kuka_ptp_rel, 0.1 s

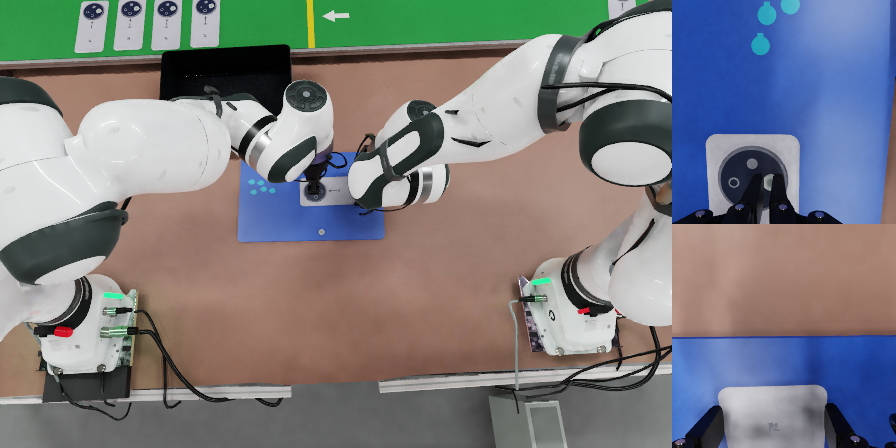R joints 52 25 11 -139 54 178 98, 259 -78 9, 0 28 -96, -100 -1 0, 73. L joints -93 31 29 -121 -26 147 -135, 272 27 31, -1 1 -100, 100 1 -1, 9. Camera -158 -8 1029, 31 -1 -95, -4 -100 0

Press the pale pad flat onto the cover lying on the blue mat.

R: GRIP(60.3)
L: PTP_REL {A1 0.05, A2 0.14, A3 -0.10, A4 -0.02, A5 -0.12, A6 0.16, A7 0.05}
L: GRIP(0.2)
